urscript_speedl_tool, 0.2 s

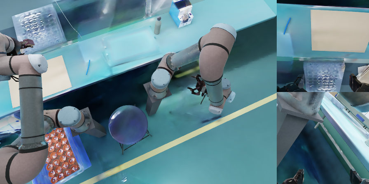R 394 1217 499, -69 48 54, 20 -59 78, 87. L -613 785 512, -20 88 44, -91 -1 -40, 88. Camera 1962, 0 95 32, 100 0 0

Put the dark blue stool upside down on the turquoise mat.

speedl(in_tool([0.057, -0.052, 0.000, -0.79, -0.16, 0.23]), a=5) # right
rq_move(1) # right
speedl(in_tool([0.000, 0.000, 0.000, 0.00, 0.00, 0.00]), a=5) # left
rq_move(0) # left
